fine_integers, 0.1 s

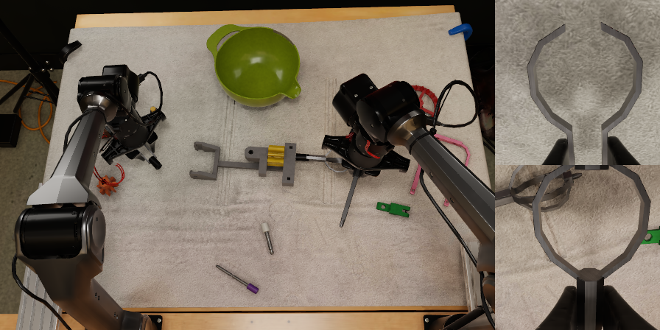R 283 -128 142, 0 0 -100, -34 -94 0, 14. L 366 296 54, -3 -4 -100, 68 -73 1, 20. Camera -33 17 968, 37 6 -93, 0 -100 -7
28320,-12822,14155,-30907,5398,2,1378,36584,29584,5401,29033,11368,-638,2012

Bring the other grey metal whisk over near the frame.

30400,-13835,13555,-30066,8668,21,0,36281,29672,5038,29844,9198,-757,0
